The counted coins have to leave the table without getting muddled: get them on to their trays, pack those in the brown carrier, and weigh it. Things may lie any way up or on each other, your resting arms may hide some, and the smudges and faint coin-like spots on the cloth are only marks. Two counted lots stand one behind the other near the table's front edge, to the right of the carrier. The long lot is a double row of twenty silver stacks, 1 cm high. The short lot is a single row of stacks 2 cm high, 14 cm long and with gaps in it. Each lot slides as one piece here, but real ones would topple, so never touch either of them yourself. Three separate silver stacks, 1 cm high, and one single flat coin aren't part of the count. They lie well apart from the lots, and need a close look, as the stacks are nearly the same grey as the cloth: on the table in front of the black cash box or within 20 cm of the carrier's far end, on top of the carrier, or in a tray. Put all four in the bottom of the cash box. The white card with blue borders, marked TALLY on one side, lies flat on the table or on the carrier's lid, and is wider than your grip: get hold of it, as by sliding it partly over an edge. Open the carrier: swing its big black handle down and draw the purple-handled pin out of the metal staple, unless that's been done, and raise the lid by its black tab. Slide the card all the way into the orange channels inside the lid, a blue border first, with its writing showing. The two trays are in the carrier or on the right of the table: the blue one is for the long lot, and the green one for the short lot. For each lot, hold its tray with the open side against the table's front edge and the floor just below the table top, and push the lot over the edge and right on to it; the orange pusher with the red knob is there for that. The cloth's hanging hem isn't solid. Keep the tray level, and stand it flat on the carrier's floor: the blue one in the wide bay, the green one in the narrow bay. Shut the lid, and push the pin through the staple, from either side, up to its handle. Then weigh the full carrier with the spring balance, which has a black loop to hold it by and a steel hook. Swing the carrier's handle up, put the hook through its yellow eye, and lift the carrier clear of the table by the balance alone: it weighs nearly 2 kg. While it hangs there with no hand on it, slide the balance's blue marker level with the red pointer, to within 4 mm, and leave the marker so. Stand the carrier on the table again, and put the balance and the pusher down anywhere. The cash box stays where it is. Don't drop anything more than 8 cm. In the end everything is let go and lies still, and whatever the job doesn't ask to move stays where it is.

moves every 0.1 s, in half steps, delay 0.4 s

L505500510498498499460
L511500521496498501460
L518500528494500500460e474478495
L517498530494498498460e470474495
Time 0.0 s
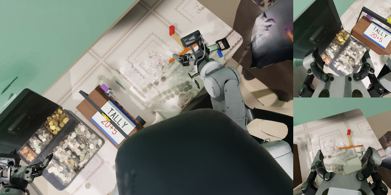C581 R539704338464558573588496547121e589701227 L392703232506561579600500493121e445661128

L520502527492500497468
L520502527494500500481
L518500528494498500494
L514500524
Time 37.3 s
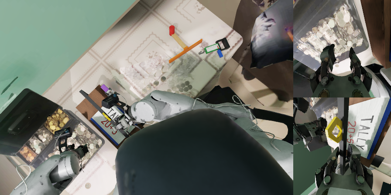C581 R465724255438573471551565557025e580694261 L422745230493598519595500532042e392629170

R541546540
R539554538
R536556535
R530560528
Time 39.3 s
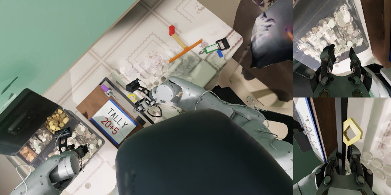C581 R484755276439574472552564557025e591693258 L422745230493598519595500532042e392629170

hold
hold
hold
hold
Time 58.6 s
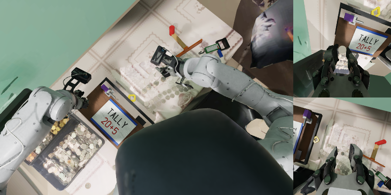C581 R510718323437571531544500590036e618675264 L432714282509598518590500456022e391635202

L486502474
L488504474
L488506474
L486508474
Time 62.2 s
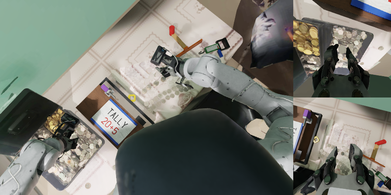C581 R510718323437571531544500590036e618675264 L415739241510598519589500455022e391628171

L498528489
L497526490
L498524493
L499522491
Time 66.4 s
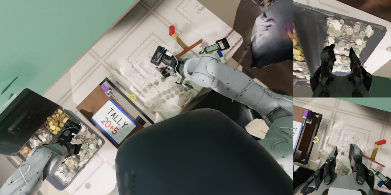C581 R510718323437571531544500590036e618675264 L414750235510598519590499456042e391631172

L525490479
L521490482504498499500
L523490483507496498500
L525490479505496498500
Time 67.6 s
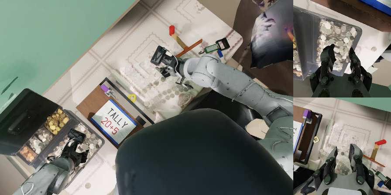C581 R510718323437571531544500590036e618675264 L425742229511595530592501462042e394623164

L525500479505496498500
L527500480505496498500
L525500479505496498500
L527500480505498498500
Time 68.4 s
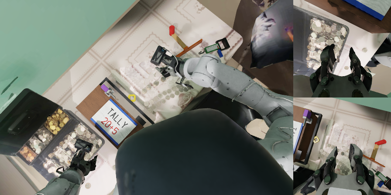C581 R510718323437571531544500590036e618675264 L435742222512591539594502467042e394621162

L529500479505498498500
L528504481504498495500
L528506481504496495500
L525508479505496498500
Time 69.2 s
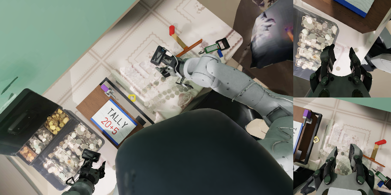C581 R510718323437571531544500590036e618675264 L445742216512588547596501473042e394624164

L525508479503496497500
L520514480501498498500
L518514485503498499500
L516516487
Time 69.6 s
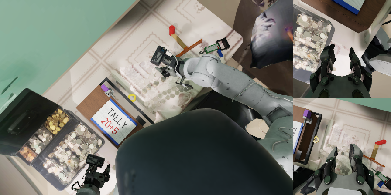C581 R510718323437571531544500590036e618675264 L450743212512585551597501475042e393628165

L515514488501498498500
L512512491503498499500
L510512491e505518493
L510512489501500498500e505514491
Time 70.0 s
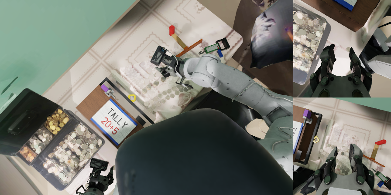C581 R510718323437571531544500590036e618675264 L453745209512584553597501477042e393633167

L508510490
L507508492501498498500
L506506496
L507508494503498499500
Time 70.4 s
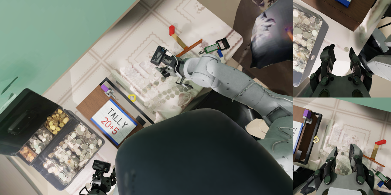C581 R510718323437571531544500590036e618675264 L455748208512583555598501478042e393638168

L507508494
L507508492
L507508494
L507508494502498501500
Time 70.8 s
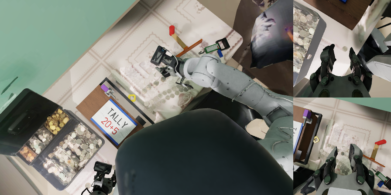C581 R510718323437571531544500590036e618675264 L457749207512582556598500479042e394640167

L507508494
L509508493
L507508494501500498500
L505506493
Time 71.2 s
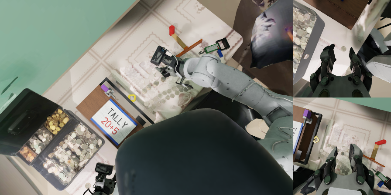C581 R510718323437571531544500590036e618675264 L458750206512581557598500480042e394642168

L502504494
hold
hold
hold
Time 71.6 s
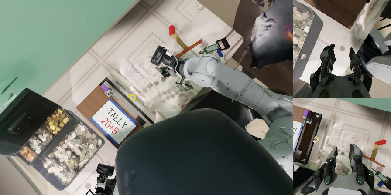C581 R510718323437571531544500590036e618675264 L459751205512581558598500480042e395645168

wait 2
L500512500
L498524499
L498530499
L498530499
L500524500
L499524502
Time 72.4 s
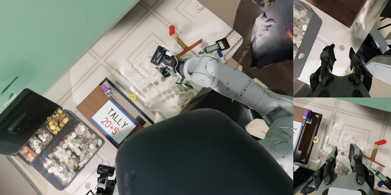C581 R510718323437571531544500590036e618675264 L459753205512581557598500480042e395646168

L501526503
L499526502e510520491
L502518501e509512488
L499510497500498500460
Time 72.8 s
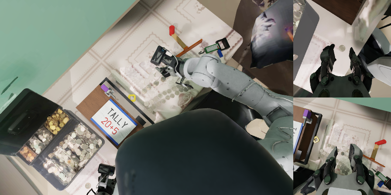C581 R510718323437571531544500590036e618675264 L459759204512581557598500480042e396650169

L497508497497498501460
L500500500500500500470
L500500500500500500482
L499500497500500500483
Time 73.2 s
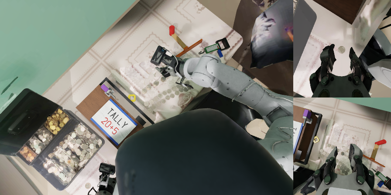C581 R510718323437571531544500590036e618675264 L459762205512580559598500480037e398653168

L499500497500500500483
hold
hold
hold
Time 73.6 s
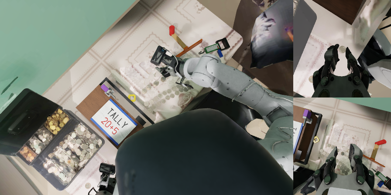C581 R510718323437571531544500590036e618675264 L460761205512580559598500480019e398653168

L498500499500500500527
L498500499500500500527
L500500500500500500522
L499500502500500500506
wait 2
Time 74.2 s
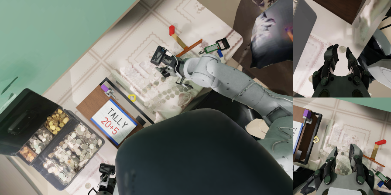C581 R510718323437571531544500590036e618675264 L460761205512580559598500480030e398653168

hold
L500500500484500503500
L498500499468500507500
L499496504465500508500
L503492510468500507500
L503500510480500503500
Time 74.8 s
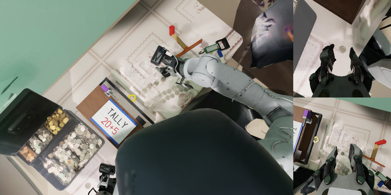C581 R510718323437571531544500590036e618675264 L460762204512581557598500480044e397652168

L503506514
L502508505498500499460e505506491
L501502503500500500460e503504491
L502500501500500500468
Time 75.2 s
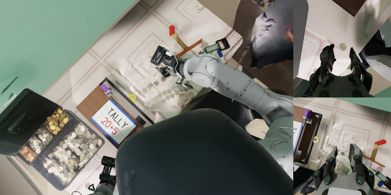C581 R510718323437571531544500590036e618675264 L459762203507593535598500480044e396651171

L500500500500500500480
L499500502500500500480
L500500500500500500480
L499488502504500499490
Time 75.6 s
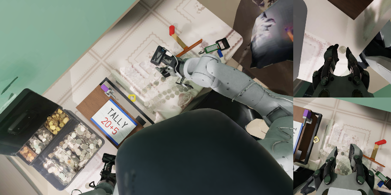C581 R510718323437571531544500590036e618675264 L460763204507594534598500480021e396651171

L499476502507500498490
L503468499509500499490
L503468499509500499490
L503470497508500496490
L501470498510500497490
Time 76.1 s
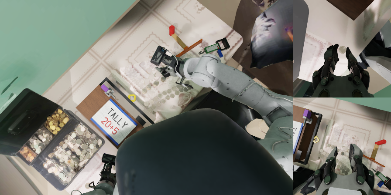C581 R510718323437571531544500590036e618675264 L459762205507593535598500480021e396650171

L501468498509500499490
L501474496506500500490
L503488499e501490485
L503496499e502496488
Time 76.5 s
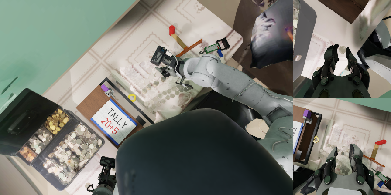C581 R510718323437571531544500590036e618675264 L459755205508591541598500480021e395646169

hold
hold
hold
hold
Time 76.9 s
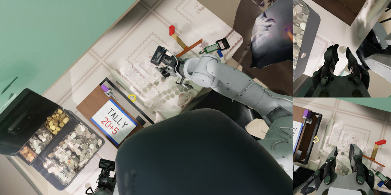C581 R510718323437571531544500590036e618675264 L459752205509589545598501480021e395643167

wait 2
L492492505499500497490
L486486510
L477480515501500496490
L481480517
L477480517501502498490
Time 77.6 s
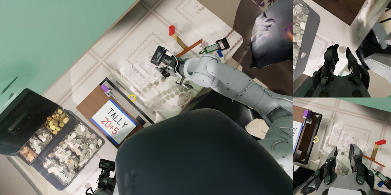C581 R510718323437571531544500590036e618675264 L460751205509589544598500480021e395642166

L481480517
L477480517501502498490
L481480517499502496490
L479480518501502496490
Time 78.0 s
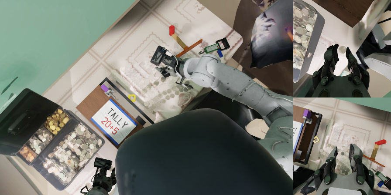C581 R510718323437571531544500590036e618675264 L456748207512589544598497479021e394635166

L479480518502502494490
L479480518
L477480517503500497490
L481480517502502494490
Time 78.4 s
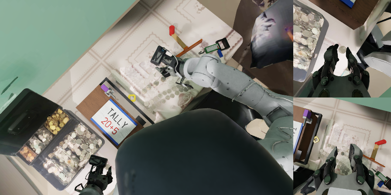C581 R510718323437571531544500590036e618675264 L453744209515589543597494478021e393628165

L479480518502502494490
L478478520504502495490
L479480518
L477482515501500498490
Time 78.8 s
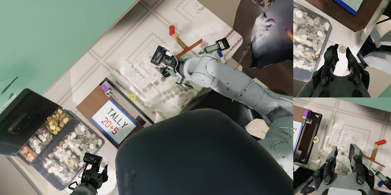C581 R510718323437571531544500590036e618675264 L449740212520588544597490476021e393621164

L479482516
L475484516500502500490
L477484517498502499490
L474482518
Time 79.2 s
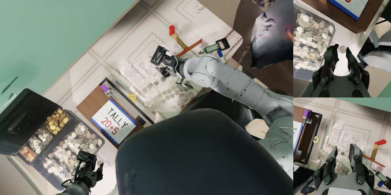C581 R510718323437571531544500590036e618675264 L446736214523587544596487475021e395614164

L474482518500500500490
L477482517
L477484515498500499490
L474496512e502488507
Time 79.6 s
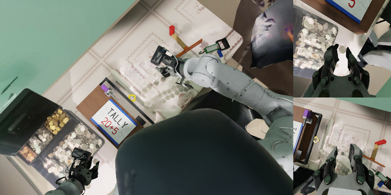C581 R510718323437571531544500590036e618675264 L441733217525587543596486474021e396609163

L468504512499500504490e497496509
L468510505498498506490
L472508507496498505490
L472510507
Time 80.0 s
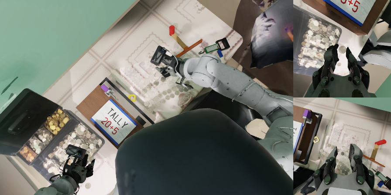C581 R510718323437571531544500590036e618675264 L437730219526587542595485474021e397606162

L472508511499498504490
L469510510498498506490
L478506509
L481512506499498504490
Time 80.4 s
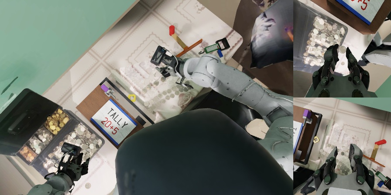C581 R510718323437571531544500590036e618675264 L432731220523589540596487475021e397605163

L482518502498498506490
L480522503498498506490
L478522501498498506490
L478522501496498505490
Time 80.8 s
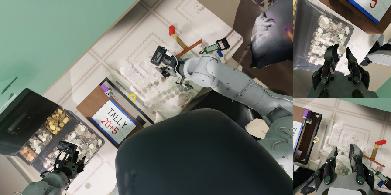C581 R510718323437571531544500590036e618675264 L426733222519590538596490476021e397607163

L481522499496498505490
L480522501498496506490
L481522499498498506490
L485526499499498504490
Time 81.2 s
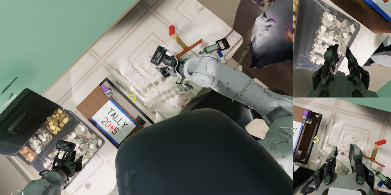C581 R510718323437571531544500590036e618675264 L422737222515592537597493477021e396610163

L489528500499498504490
L492530499
L492528497497500501490
L492526497497498503490
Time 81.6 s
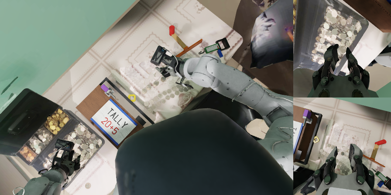C581 R510718323437571531544500590036e618675264 L418741222511593535598497479021e395613164

L494522500
L496520501
L496516499
L501516498
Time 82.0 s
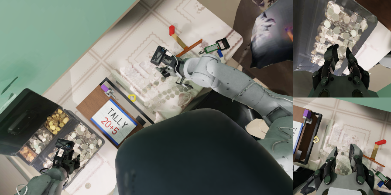C581 R510718323437571531544500590036e618675264 L416747221508594534598499480021e394618165

L503516499
L502516501
L500514500
L500514500
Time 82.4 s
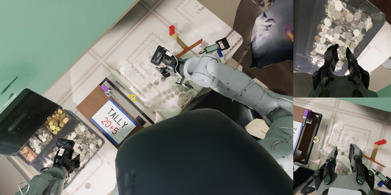C581 R510718323437571531544500590036e618675264 L415750221507594534598499481021e393621166

L502514501
L502512501
L502510501
L500512500
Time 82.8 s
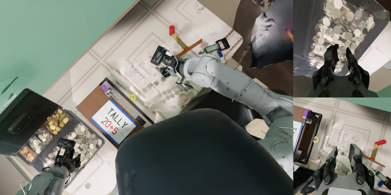C581 R510718323437571531544500590036e618675264 L415753221507594534598499480021e393624166

L502512501
L503512499
L503510499
L500512500
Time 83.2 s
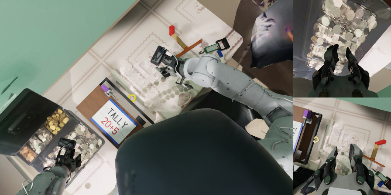C581 R510718323437571531544500590036e618675264 L415755222507594534598499481021e393625166

L500512500
L502512501
L503506499499500502522
L502502501499500502522
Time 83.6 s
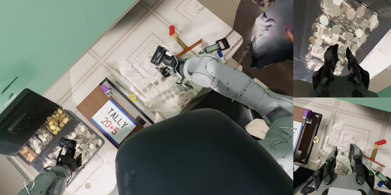C581 R510718323437571531544500590036e618675264 L415757221507594534598499481021e392627167

L504502499500500500519
L502502501501500498505
hold
hold
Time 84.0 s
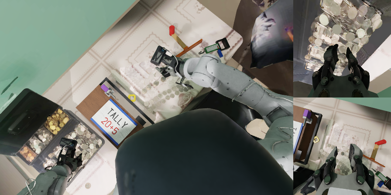C581 R510718323437571531544500590036e618675264 L414758221506594534598500481030e392629167

hold
hold
hold
hold
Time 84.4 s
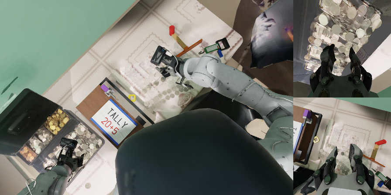C581 R510718323437571531544500590036e618675264 L415758221507594534598500480042e392629167

hold
L503488499
L501476498
L499468497
L498468499
L500468500
L498468499500498500500
L497468501
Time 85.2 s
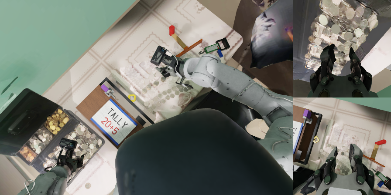C581 R510718323437571531544500590036e618675264 L415756221507594534598499481042e393626167

L497476501
L503482492497496501538
L505484481494494498538
L509482476494492498527
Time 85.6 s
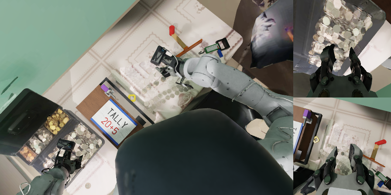C581 R510718323437571531544500590036e618675264 L415750220507594534598499482042e393621165

L505482474494492498508
L510482474494492498500
L505484474494492498500
L506486479496494499500
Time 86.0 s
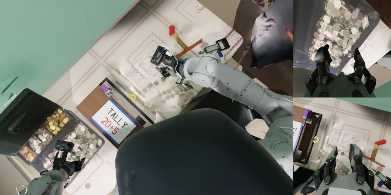C581 R510718323437571531544500590036e618675264 L416746218507595532599498485075e394616165

L506490477496492499500
L508492473494490498500
L509492469494490498500
L508490471494490498500
